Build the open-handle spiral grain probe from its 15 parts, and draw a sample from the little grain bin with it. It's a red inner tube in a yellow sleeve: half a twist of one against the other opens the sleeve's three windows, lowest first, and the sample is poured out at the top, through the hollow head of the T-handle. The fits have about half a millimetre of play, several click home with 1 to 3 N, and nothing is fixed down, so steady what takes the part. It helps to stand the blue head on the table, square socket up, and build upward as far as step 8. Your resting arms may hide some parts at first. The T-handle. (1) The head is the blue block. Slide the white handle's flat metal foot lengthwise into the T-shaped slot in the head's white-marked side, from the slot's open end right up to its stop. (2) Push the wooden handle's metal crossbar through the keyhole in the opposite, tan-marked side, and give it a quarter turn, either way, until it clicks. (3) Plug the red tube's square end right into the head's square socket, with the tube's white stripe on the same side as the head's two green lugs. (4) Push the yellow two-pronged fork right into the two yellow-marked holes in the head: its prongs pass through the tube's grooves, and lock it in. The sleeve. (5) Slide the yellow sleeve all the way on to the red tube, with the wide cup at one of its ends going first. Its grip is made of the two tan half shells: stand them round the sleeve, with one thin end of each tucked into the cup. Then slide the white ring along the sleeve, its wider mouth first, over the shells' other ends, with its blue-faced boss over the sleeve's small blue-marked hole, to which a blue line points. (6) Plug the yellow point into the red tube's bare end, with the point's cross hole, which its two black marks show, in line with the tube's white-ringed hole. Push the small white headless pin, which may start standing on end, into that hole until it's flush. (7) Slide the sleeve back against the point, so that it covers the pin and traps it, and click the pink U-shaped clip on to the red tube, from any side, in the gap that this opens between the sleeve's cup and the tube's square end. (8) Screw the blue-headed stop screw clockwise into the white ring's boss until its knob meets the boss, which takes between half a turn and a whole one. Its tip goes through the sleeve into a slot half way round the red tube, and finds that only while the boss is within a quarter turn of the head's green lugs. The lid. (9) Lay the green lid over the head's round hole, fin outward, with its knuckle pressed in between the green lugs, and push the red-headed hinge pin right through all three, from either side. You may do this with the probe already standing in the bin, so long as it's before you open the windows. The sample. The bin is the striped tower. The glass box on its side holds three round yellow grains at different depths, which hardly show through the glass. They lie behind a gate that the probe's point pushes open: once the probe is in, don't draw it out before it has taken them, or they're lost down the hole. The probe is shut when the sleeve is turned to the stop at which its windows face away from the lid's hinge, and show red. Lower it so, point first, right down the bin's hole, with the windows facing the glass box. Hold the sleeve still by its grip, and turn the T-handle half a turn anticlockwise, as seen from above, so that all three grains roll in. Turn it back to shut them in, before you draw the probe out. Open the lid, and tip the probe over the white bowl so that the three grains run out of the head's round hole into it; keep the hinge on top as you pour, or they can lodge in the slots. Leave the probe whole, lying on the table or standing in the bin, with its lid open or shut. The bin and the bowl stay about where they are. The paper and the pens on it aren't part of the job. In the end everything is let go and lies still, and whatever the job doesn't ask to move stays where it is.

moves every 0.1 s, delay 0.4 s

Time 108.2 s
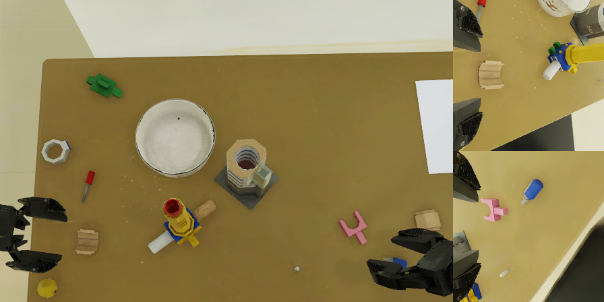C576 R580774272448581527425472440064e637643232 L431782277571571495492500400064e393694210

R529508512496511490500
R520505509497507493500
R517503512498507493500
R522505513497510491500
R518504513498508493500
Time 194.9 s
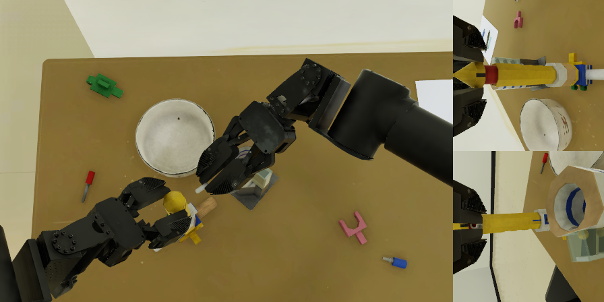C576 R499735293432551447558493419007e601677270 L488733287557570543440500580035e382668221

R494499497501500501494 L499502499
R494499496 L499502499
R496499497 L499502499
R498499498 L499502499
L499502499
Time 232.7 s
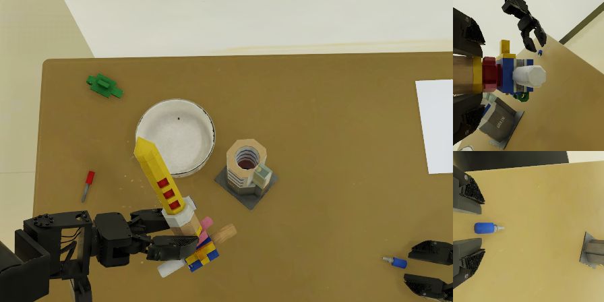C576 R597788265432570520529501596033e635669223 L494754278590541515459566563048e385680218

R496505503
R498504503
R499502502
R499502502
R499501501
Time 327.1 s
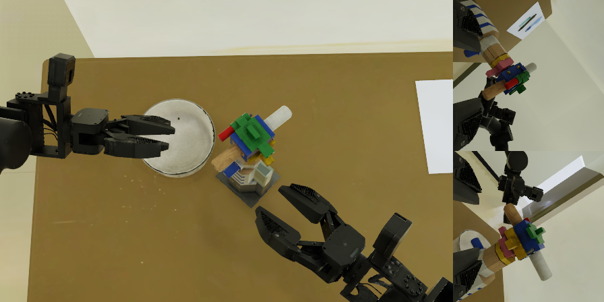C576 R524732289425513565561554558059e631681206 L488731313600500491494423437063e410688249

R491482499483505502500 L514511496516497500500
R491483501484505502500 L516511497517497500500
R490483502484506502500 L519511497517496501500
R491484504484507502500 L520511497517496501500
R490483507485507502500 L522510497517497501500
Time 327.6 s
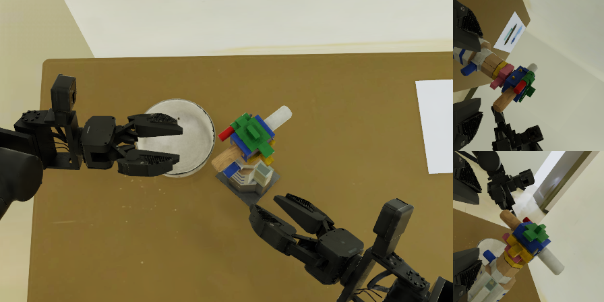C576 R521726287430533563562573530059e636669213 L492736312600500498499447415063e409694241

R491485509485508502500 L523510498516497502500
R491485511486509502500 L522509499515497502500
R492488511487508502500 L520508499513497501500e516513495
R493490508493505502500e485530498 L514506498508498501500e511510495
R494493509492506501500e479535500 L509504499505498500500
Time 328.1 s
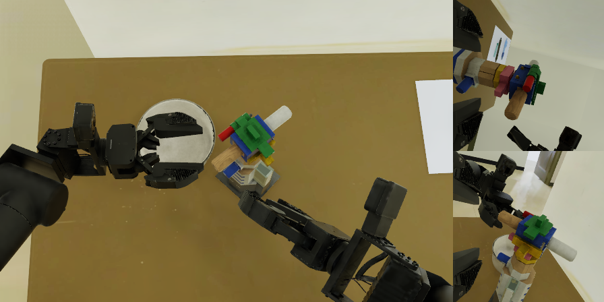C576 R518721287437551558561579497059e635672216 L502741312600501505505477403063e413701238

R496497511488509500500 L507502500505499500500
R496495511492507501500 L507503499503500501500
R496496508494505501500 L503503499
R497499508493505500500 L502502499
R496499508493506501500 L501501499
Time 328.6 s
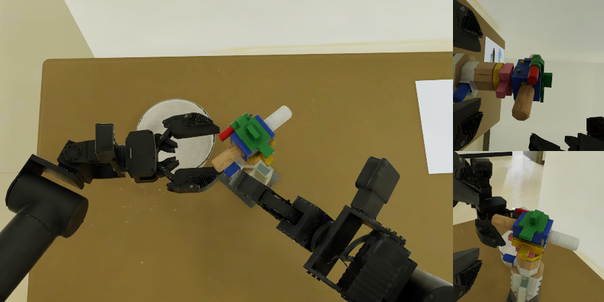C576 R515719291444563553558576471059e626689216 L509743312600500510510496401063e418705236

R498499508494505501500 L501501499
R498499507495504500500 L501501499
R498499508495505500500e483513509 L501501499
R498499504497503501500 L501501499
R500499502
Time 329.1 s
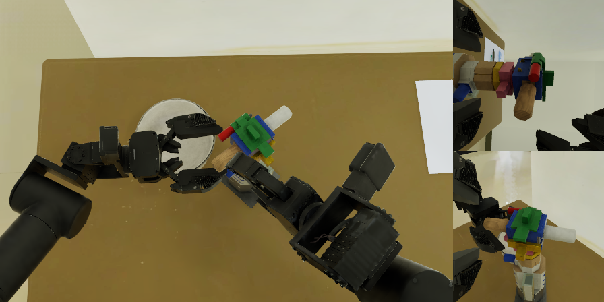C576 R513718295448569550553572456059e617700221 L510743312599501510510498401063e419705236

hold
hold
L510502500501503500500
L518502501502506500500
L517500502502506500500
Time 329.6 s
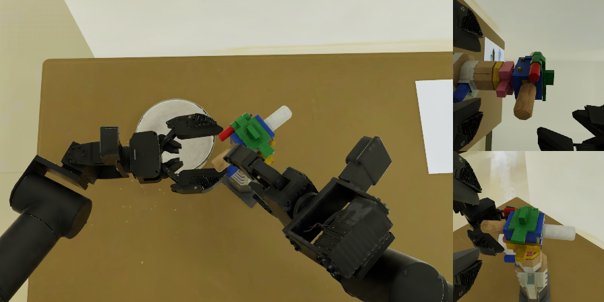C576 R512718296450572549551570450059e612704224 L510743312600501510510498401063e420706237

L512499503501503500500
L510500502500502500500
L510501500
L509501501501502501500
L508501501
L507499501
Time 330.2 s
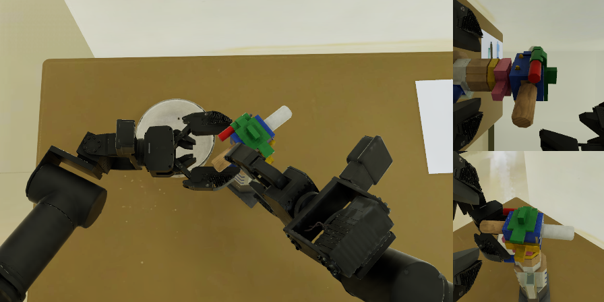C576 R513718297450572549551570449059e612704224 L517744312600501503503500400063e426706241

L507500500
L505500500
L504500500
hold
hold
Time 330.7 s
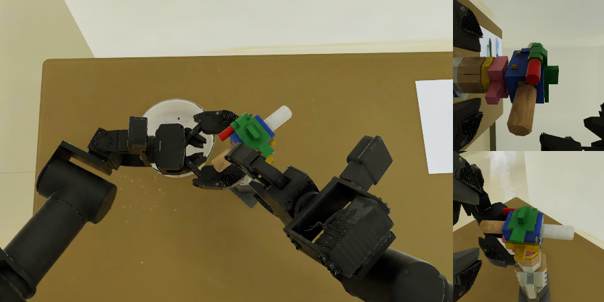C576 R513718297450572549551570449059e612704224 L521744312600501500500501400063e430706243

L500500500500500500460
L500500500500500500460
L500500500500500500460
L500500500500500500460
L500500500500500500460
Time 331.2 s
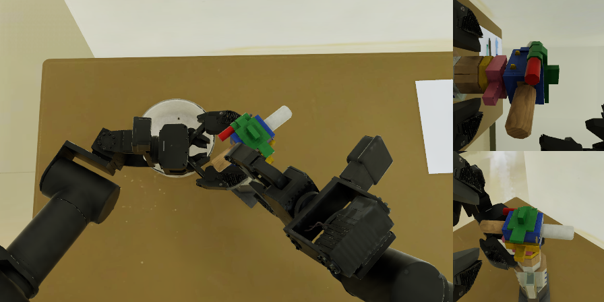C576 R513718297450572549551570449059e612704224 L523744312600501500500501400060e430706243

L500500500500500500460
hold
hold
hold
hold
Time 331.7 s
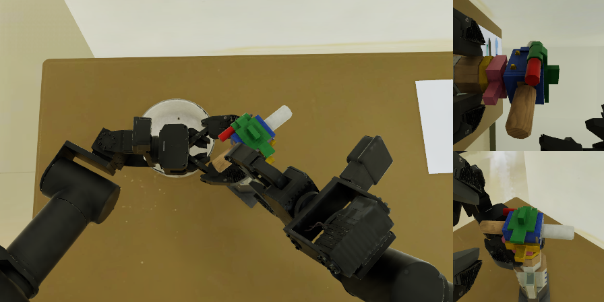C576 R513718297450572549551570449059e612704224 L523744312600501500500501400047e430706243

hold
R498502501499501500476
R496504502498503501476
R493505502498503502481
R495503501498501502492
R496502501499501501500e500499504
R497502503500502501500e499499505
R497502500
hold
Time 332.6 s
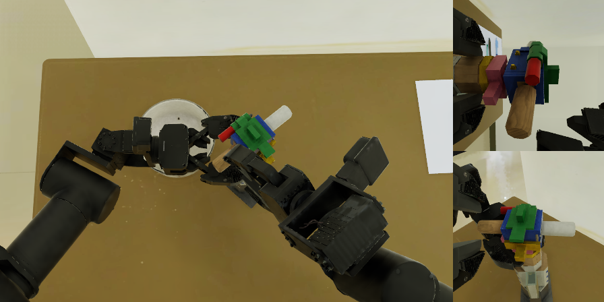C576 R512719297451572548548569446037e610706224 L523744312600501500500501400047e430706243

hold
hold
R495505504
R492510506
R492512506
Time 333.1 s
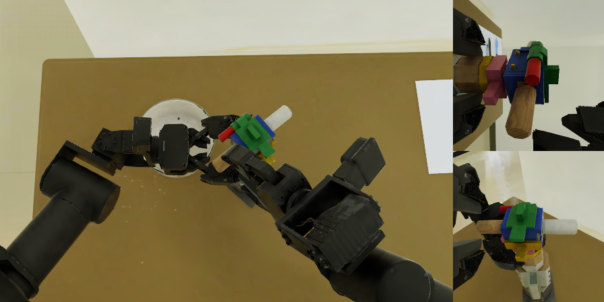C576 R511720298451572549546569445035e609706225 L523744312600501500500501400047e430706243

R493509505
R494507504
R495506503e500498506
R496505503e501498506
R497506503
R497504502
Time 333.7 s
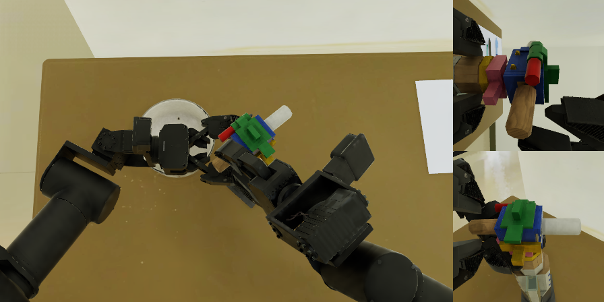C576 R508725301451572549546569444035e607707226 L523744312600501500500501400047e430706243

R496503501
R496502502
R497502501
hold
hold
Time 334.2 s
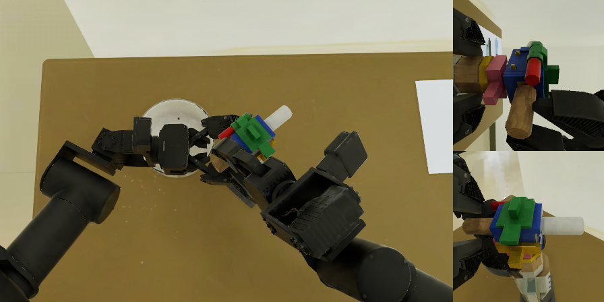C576 R507727303451572549546569444035e606707228 L523744312600501500500501400047e430706243

hold
R504499495504493496493
R509499491508487492493
R513499492510486491495
R512499492510486491500
R513499494510487491500
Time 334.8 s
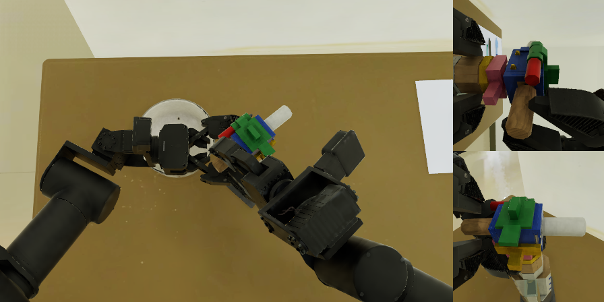C576 R506728302451572548548569446034e607706228 L523744312600501500500501400047e430706243

R514499495510487491500
R514500497510486491500
R513499498510486491500
R513499500510487491500
R513500501510487491500
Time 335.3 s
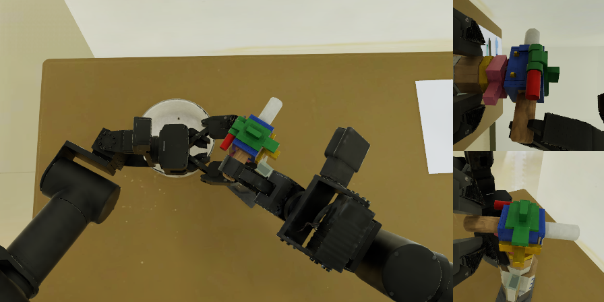C576 R512728298450572548570566473030e619695229 L523744312600501500500501400047e430706243

R513500502510487490500
R513500503510487490500
R511499504510487491500
R511500504510487491500
R511500505510487490500
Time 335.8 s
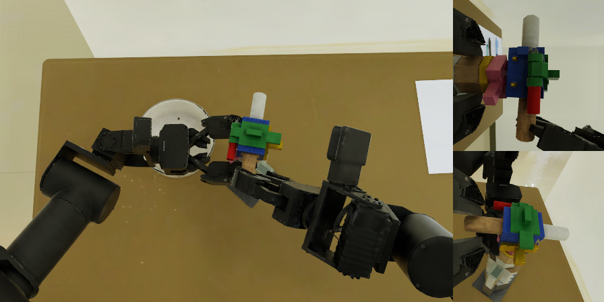C576 R517728297450572548583556504029e628682231 L523744312600501500500501400047e430706243

R511500505510487490500
R510499506510486491500
R510500506509487491500
R509500507510487491500e500497503
R508499506510487491500e500498503
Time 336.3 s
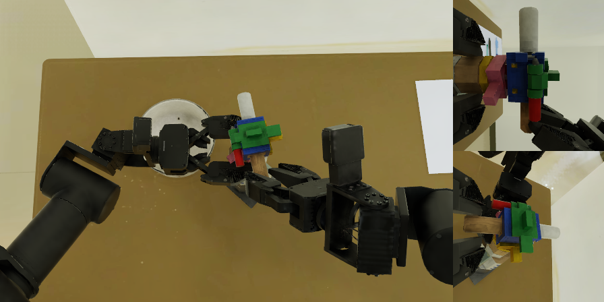C576 R522728298450572548586537534029e631673233 L523744312600501500500501400047e430706243

R507499506510487491500
R506498506510487491500
R506499506509487491500
R505499505509486491500
R504499505510486491500
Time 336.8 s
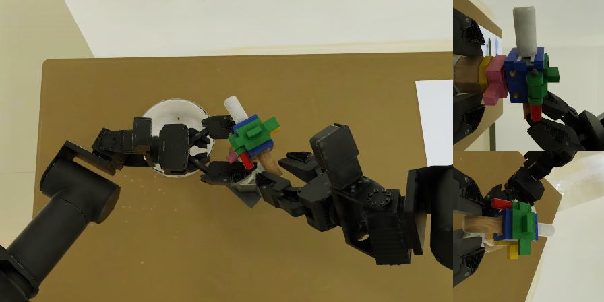C576 R526728300450572548579515560029e632670235 L523744312600501500500501400047e430706243

R503499504510487492500
R503499504509487492500
R504499505509486491500
R504499505510486491500
R503500505510487491500
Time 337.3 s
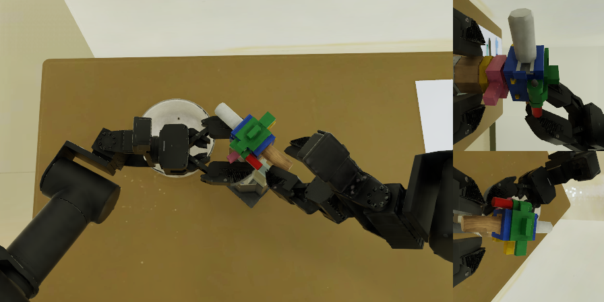C576 R529728304450572549562490578029e632668237 L523744312600501500500501400047e430706243

R503501505509487491500
R502500505509486491500
R502500505509486491500
R501501505509486492500
R500501506509486492500
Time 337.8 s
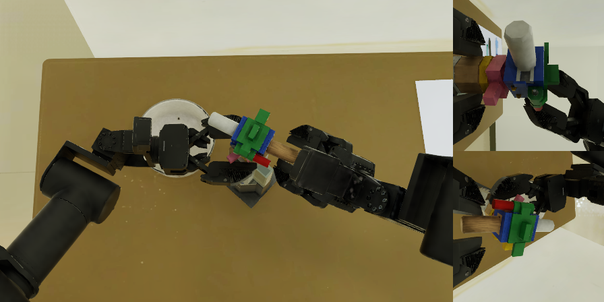C576 R531727307451572549537467587029e632666238 L523744312600501500500501400047e430706243

R501502506508487491500
R501502508508487491500
R500502509509487491500
R499502510509487491500
R498502510509487491500
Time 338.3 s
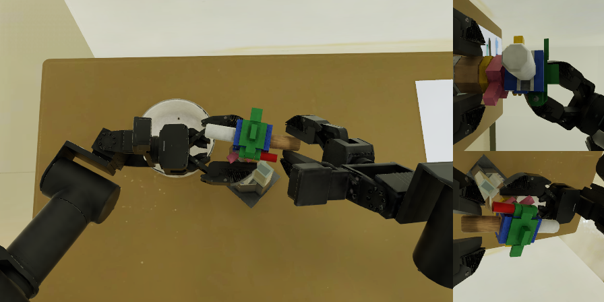C576 R532727312450572549507447585029e633664238 L523744312600501500500501400047e430706243

R496501511509487492500
R495502511509486492500
R494501512509487492500
R493501511508488492500
R495500506505492495500
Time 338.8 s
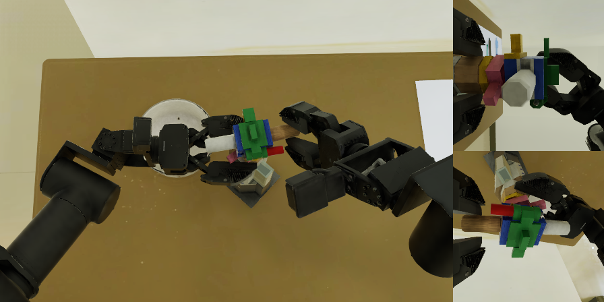C576 R532727317451572549477435573029e632665240 L523744312600501500500501400047e430706243

R495500505504494497500
R495500506504494496500
R495500505503495497500
R495500504503496498500
R494500504503496498500
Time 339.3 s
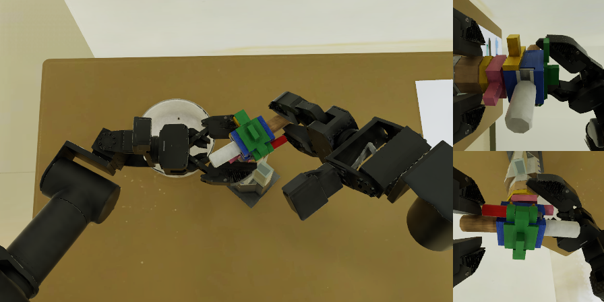C576 R529727322450572548455431557029e630666243 L523744312600501500500501400047e430706243

R494500503502497498500
R496500503502497498500
R496500503502497498500
R497500502
R498499500
